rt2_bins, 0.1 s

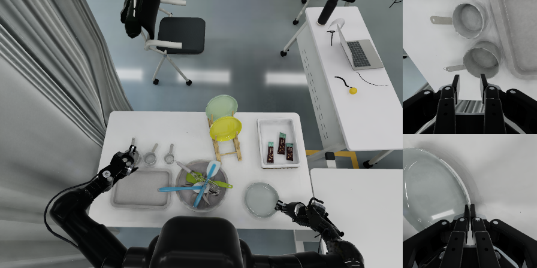R 238 -381 31, 17 34 -93, -45 -81 -38, 5. L 443 358 166, 45 14 -88, -85 37 -38, 30. Camera 75 -9 1268, 41 2 -91, 4 -100 -1

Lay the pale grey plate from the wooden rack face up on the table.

0 128 128 128 128 128 128 191 128 128 128 128 128 128 168
